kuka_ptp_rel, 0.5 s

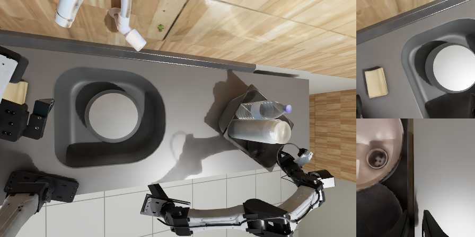R joints -56 146 138 -55 -25 -34, 390 -681 103, 58 -11 -81, -25 -97 -5, 14. L joints 12 77 99 -84 6 12, 279 271 322, 48 0 -88, -2 -100 -1, 98. Camera 290 100 719, 12 -33 -94, 31 -88 35

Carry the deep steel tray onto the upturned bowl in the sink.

R: PTP_REL {A1 0.01, A2 0.00, A3 -0.06, A4 0.06, A5 0.07, A6 0.00}
R: GRIP(13.1)
